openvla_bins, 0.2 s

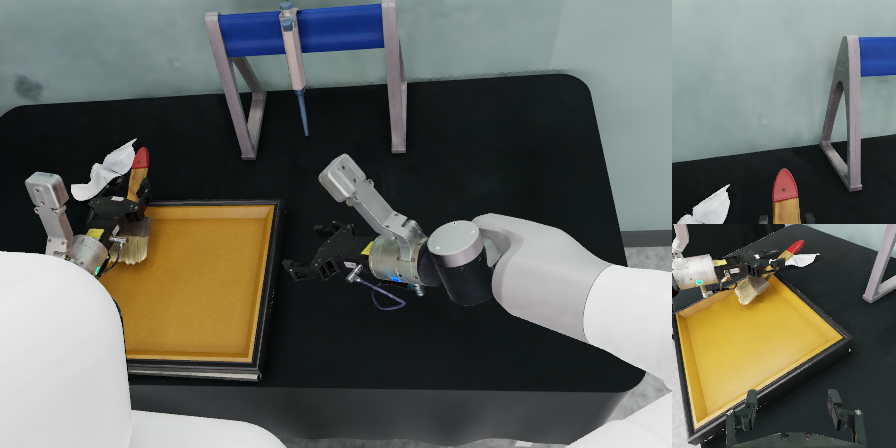R -39 35 849, -73 -4 69, 56 -63 55, 68. L -339 -62 994, 23 -72 66, 97 11 -22, 36. Camera 875, -14 -51 -85

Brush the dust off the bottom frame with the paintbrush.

128 128 128 128 128 128 254 130 108 140 128 128 128 0
